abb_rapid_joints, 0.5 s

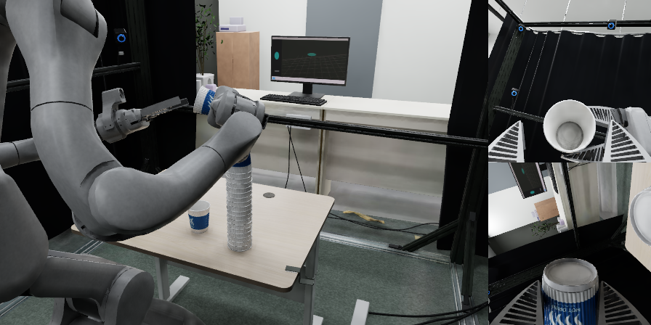R joints -101 -22 30 -125 158 -32 -42, 484 -210 437, 79 59 -18, -35 19 -92, 66. L joints 83 11 15 -103 -31 -4 -50, 450 -107 447, 43 -85 32, -90 -36 25, 97. Camera -447 -720 682, 84 39 -36, 42 -91 -1
T_ROB_R: MoveAbsJ [-101.0,-22.4,29.6,-124.9,158.2,-31.6,-41.6], vmax, fine, tool0;
T_ROB_R: g_MoveTo 66.3;
T_ROB_L: MoveAbsJ [83.0,11.4,15.5,-103.5,-30.8,-3.5,-49.9], vmax, fine, tool0;
T_ROB_L: g_MoveTo 97.0;

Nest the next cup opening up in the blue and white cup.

T_ROB_R: MoveAbsJ [-101.2,-22.3,29.6,-125.0,158.4,-31.3,-41.6], vmax, fine, tool0;
T_ROB_R: g_MoveTo 64.8;
T_ROB_L: MoveAbsJ [81.4,9.7,17.4,-102.1,-29.2,-3.6,-48.4], vmax, fine, tool0;
T_ROB_L: g_MoveTo 88.5;
